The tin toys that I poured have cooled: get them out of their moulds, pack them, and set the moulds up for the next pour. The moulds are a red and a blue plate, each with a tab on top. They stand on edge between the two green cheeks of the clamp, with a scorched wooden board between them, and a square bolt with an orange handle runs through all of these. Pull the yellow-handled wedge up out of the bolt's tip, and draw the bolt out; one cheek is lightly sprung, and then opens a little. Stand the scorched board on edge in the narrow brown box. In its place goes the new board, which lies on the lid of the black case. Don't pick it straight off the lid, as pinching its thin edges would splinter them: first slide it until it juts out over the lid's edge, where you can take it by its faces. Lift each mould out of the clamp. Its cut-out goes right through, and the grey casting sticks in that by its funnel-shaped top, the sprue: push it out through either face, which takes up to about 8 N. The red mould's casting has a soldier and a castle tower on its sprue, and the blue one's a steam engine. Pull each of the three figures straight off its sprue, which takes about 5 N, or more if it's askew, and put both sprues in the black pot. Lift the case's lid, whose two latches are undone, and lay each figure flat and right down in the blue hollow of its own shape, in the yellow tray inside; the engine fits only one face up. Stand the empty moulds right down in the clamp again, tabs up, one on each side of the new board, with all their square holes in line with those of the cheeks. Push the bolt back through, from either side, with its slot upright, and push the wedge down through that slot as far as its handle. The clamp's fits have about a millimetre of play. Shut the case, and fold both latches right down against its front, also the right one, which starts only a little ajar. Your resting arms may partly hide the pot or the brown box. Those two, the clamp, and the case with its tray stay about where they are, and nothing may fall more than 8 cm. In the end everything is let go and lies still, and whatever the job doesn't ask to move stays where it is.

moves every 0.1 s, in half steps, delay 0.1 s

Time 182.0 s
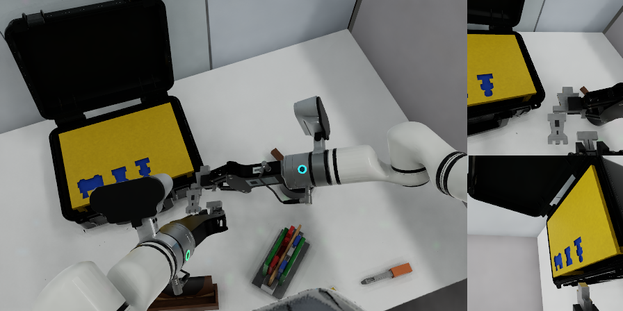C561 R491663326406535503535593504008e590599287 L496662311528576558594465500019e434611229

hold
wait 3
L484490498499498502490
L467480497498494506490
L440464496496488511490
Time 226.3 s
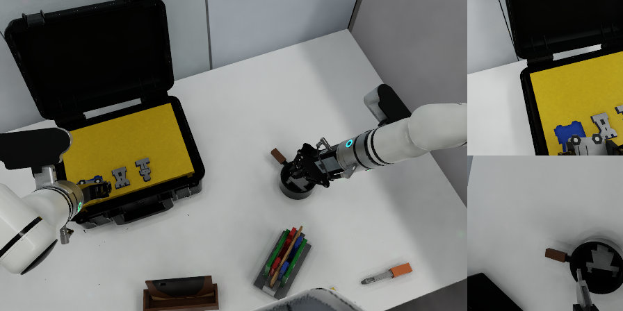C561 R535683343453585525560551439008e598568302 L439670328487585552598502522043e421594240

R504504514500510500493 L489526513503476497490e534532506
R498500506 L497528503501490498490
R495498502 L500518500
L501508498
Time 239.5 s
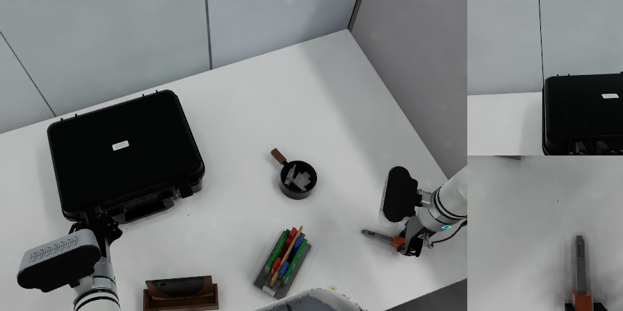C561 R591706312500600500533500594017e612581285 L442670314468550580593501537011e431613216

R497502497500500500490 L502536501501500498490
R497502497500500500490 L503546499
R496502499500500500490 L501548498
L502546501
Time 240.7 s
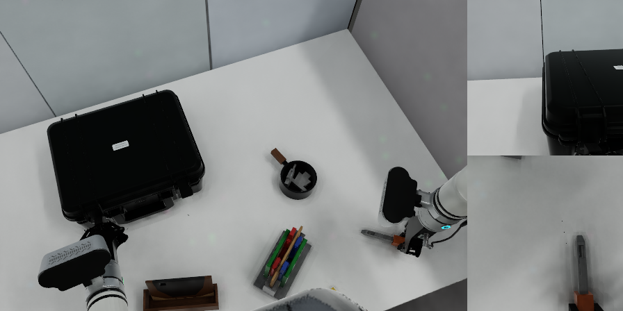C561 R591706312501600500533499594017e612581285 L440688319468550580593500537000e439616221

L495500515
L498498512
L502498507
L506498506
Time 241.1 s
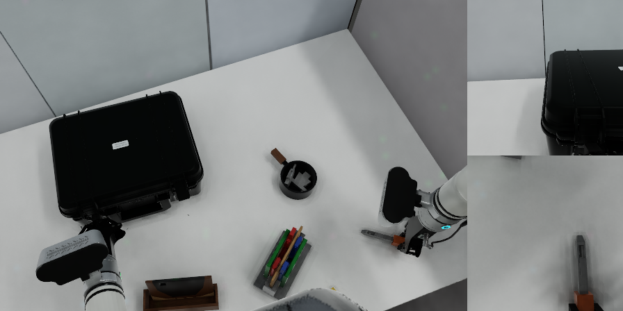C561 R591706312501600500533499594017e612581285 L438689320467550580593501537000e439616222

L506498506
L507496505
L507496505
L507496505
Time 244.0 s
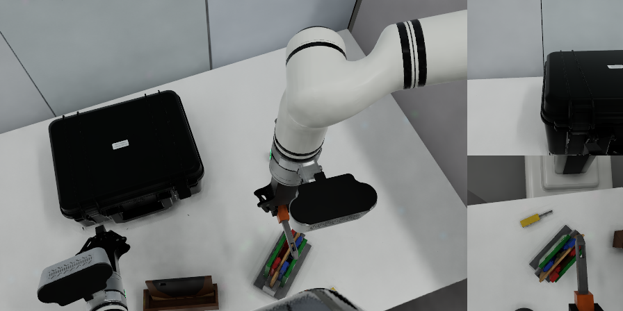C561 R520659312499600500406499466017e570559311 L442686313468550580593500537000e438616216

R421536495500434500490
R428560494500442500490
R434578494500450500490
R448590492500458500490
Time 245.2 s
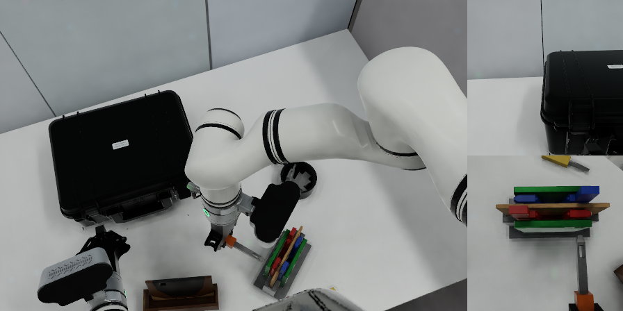C561 R500688309499600499449499414017e545579303 L442686313468550580593500537000e438616216

hold
hold
R503498503499502496490
R504496501497504490490
R503496497496502492490
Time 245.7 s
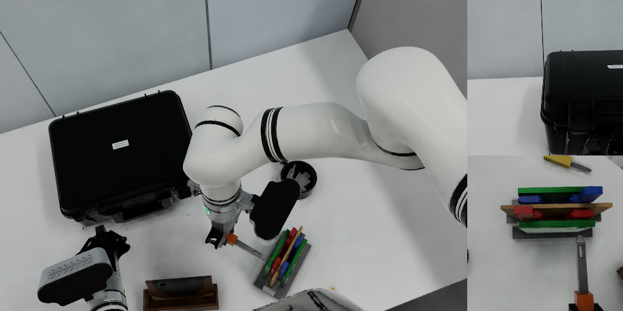C561 R501688310501600499448500415017e545579302 L442686313468550580593500537000e438616216

R505498493
R506500496
hold
R504500501
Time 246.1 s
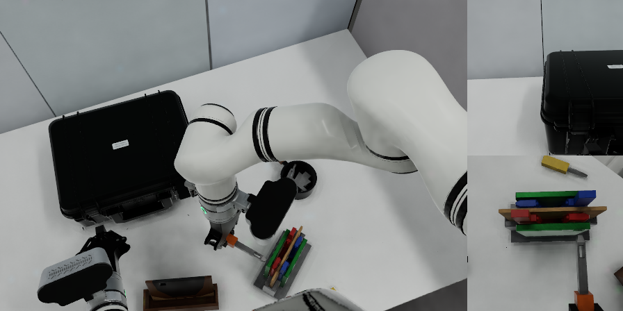C561 R501687309503600497448500415017e543579301 L442686313468550580593500537000e438616216

hold
hold
hold
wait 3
R505502498499500497508
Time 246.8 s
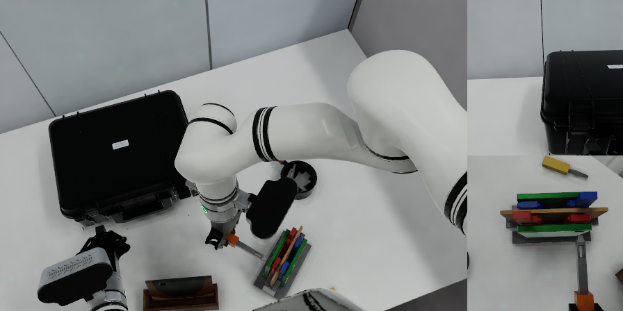C561 R501687309504600497447500415017e543579302 L442686313468550580593500537000e438616216

R511502493
R513502488
R517500489
R517500493
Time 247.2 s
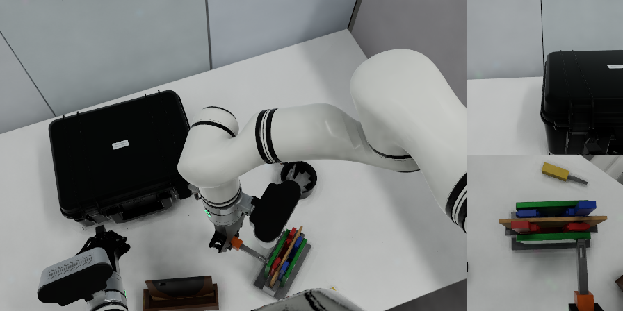C561 R504688307505600497447500415017e544579302 L442686313468550580593500537000e438616216

R515500493
R508500494
hold
hold
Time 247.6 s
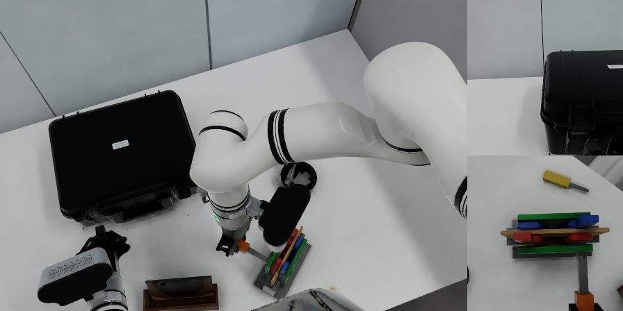C561 R506688306505600497448500415017e547578304 L442686313468550580593500537000e438616216

hold
R508500494
R519500488
R525500483
R524500485
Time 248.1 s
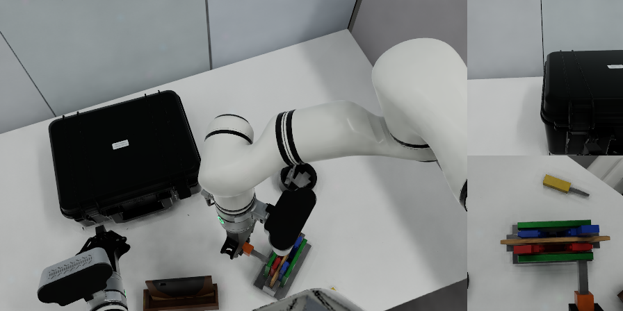C561 R509688304505600497447500415017e550578305 L442686313468550580593500537000e438616216

R524500485
R524500485e527512503
R519500488e522514499
R516502491
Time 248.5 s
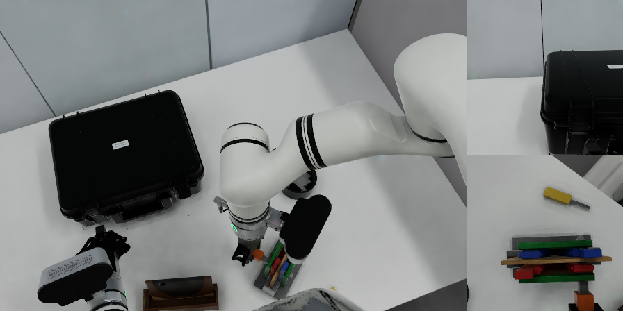C561 R514688301505600497448500415017e555578306 L442686313468550580593500537000e438616216

R512500491
R512500491
R506500496
hold
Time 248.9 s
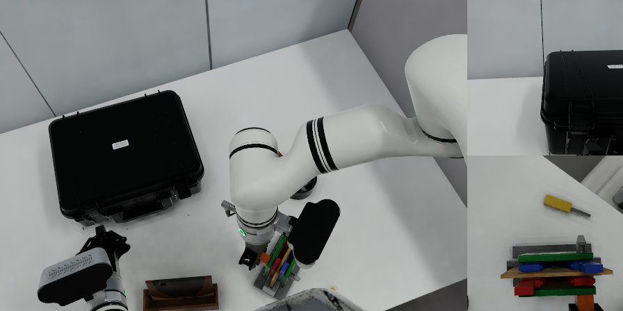C561 R516688300505600497448500415017e557579306 L442686313468550580593500537000e438616216

hold
hold
R501500498498500499515
R501500498498500499515
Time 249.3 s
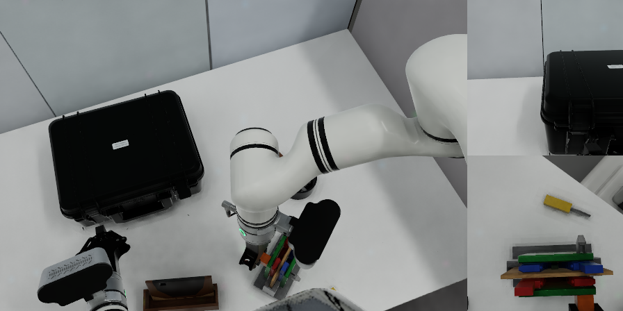C561 R516688300505600497448500415019e557579306 L442686313468550580593500537000e438616216

R500500500500500500511
hold
hold
hold
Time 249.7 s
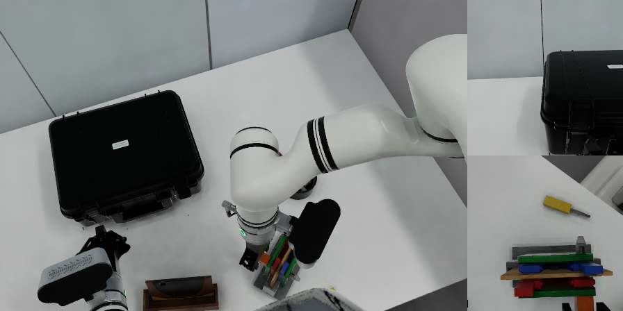C561 R516688300505600497448500415031e558578306 L442686313468550580593500537000e438616216

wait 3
R500480500
R497460501
R503440499500508500500
R511432493499514502500
R526436480498526506500 L511492500489502496500
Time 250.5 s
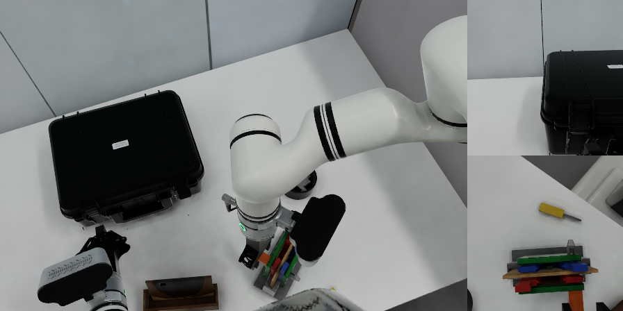C561 R516677298504600495443498418031e562573308 L442686313468550580593500537000e437616217

R540442472498538506500 L522486499477504492500
R550462471494546506500 L542480508475504487500
R550480477491554507500 L559484512471504486500
R550496484489556507500 L594492529477502488500
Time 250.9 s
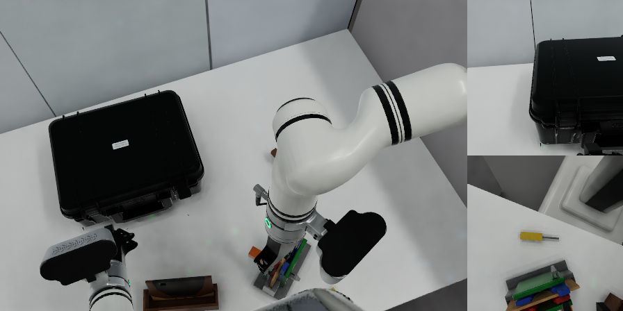C561 R525669292497599490419492442031e576568309 L450684313475567569594501533000e438615222

R545504486489552507500 L617502541484500490500
R547510487487558506500 L626508540486502493500
R551514486485564507500 L612506537485500495500
R555522488481570506500 L591504532489500496500e562468583
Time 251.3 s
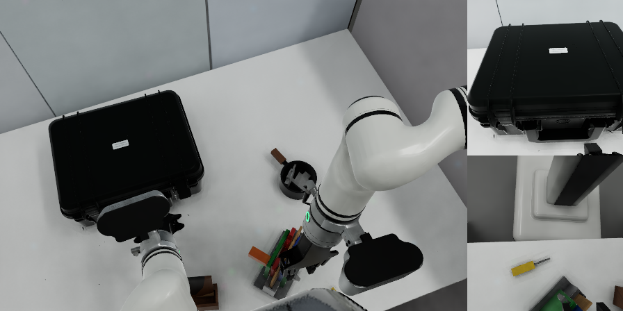C561 R533670288486598484403483482031e594569303 L473686321478576561594501533000e450613237

R560526485475572504500 L573504528493500495500e537446594
R555528488474568501500e570496451 L527502531
R552528491475564500500e554496455 L505500534
R544530494477558500500 L494506528
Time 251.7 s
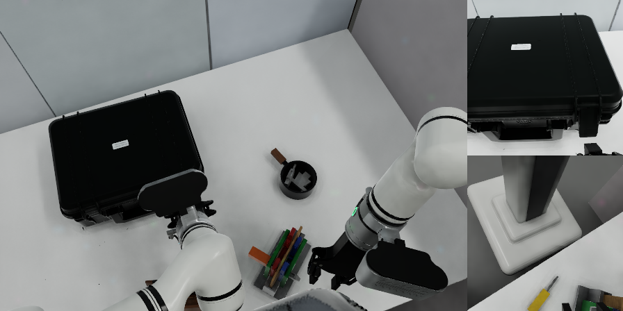C561 R543676286474594477407482532031e608570294 L481687326479579558594500534000e457607250

R542532496477554498500 L496506528e506478525
R538544501475554498500 L495504526e504478525
R535554504475554500500 L491502526
R525562507477546500500 L491500520
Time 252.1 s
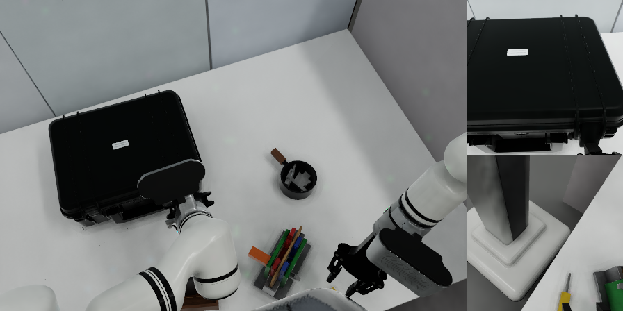C561 R552684287465590473426491567031e613575287 L480688331479579558594500533000e459604253

R516566510479534499500 L494500517
R504552508485524501500 L497500516
R497536503489516500500 L497500514e504480518
R496516499494508500500 L499498510e500482517
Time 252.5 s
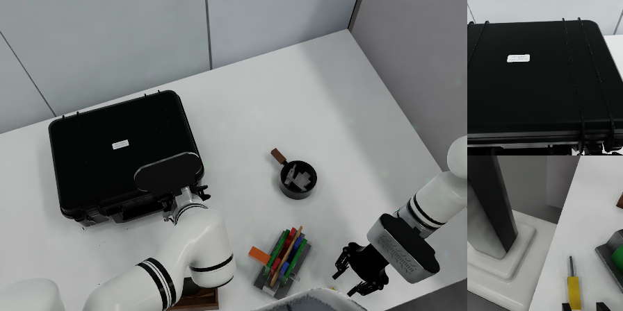C561 R555695289461587471440499580031e611584284 L479689333479579558594500534000e460603254

R494504500 L497496508
R496500501 L496496505
L496496505
L496496505
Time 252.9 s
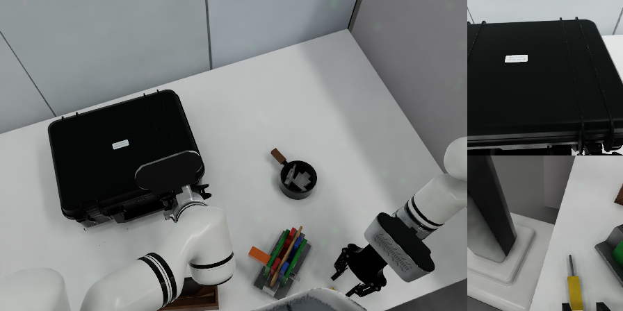C561 R555696289460587471441501581031e610586284 L480689334480579558594500533000e460601256

L496496505
L496498505
L496498505
L497498503
L497498501
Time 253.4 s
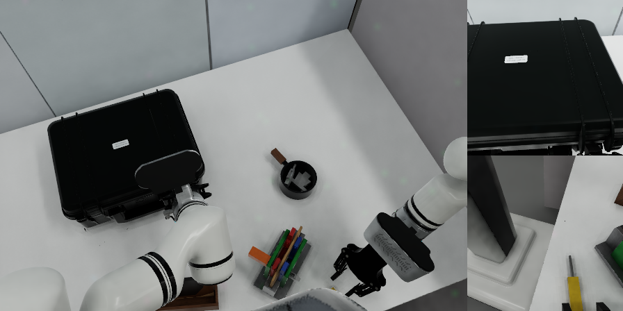C561 R554696289460587470441500581031e610586284 L480689334480579558594499533000e460601256

L497498501
R491514495 L503494486
R482530490 L507490473
R480538484 L515478459
R482538485 L522466450
R485532488 L508460452496500499514e464482511
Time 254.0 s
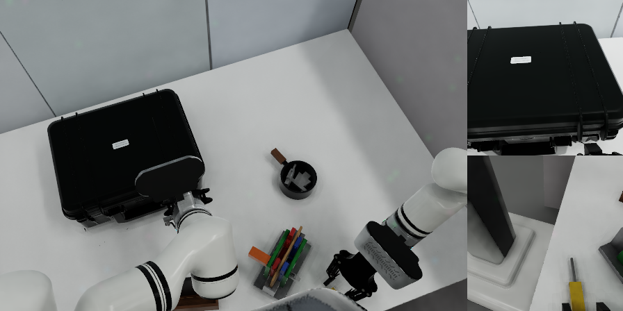C561 R551702287460587470441500581031e607590283 L481683328479578559594500533000e455600256

R486524491 L494460451496500499505e458478511
R493512495 L459464454498502499505
R499506497 L435474450
R502502501500498500475 L408480448496498499507
